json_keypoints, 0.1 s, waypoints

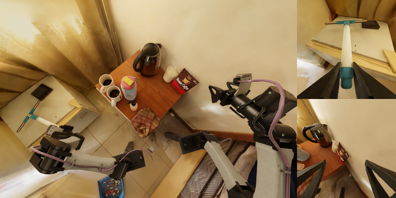R 268 -278 319, 83 -2 -55, -2 -100 1, 90. L 287 660 -110, 49 70 -52, 81 -58 0, 27. Camera 183 134 743, 21 -16 -96, -23 -97 11
{"right": {"points": [168.1, -276.3, 385.9, 268.7, -223.7, 318.8, 267.0, -333.3, 319.8]}, "left": {"points": [227.6, 576.3, -47.8, 306.1, 646.0, -110.5, 267.8, 673.3, -110.4]}}

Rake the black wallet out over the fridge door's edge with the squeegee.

{"right": {"points": [168.1, -276.3, 386.0, 268.8, -223.7, 319.0, 267.1, -333.3, 320.0]}, "left": {"points": [261.4, 609.7, -5.7, 332.5, 684.7, -67.4, 316.9, 697.3, -66.9]}}
